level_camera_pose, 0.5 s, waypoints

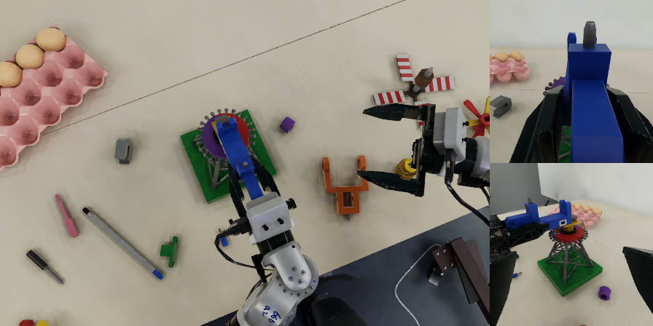R 163 635 212, -98 5 17, 17 1 99, 81. L -3 678 191, -39 0 92, 92 -1 39, 28. Camera 829, 0 96 28, 100 0 0
R541659303402505517517501599081 L499670298461500592592499539028

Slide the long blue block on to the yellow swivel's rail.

R541659303402505517517501599082 L498670300461499592592499539000
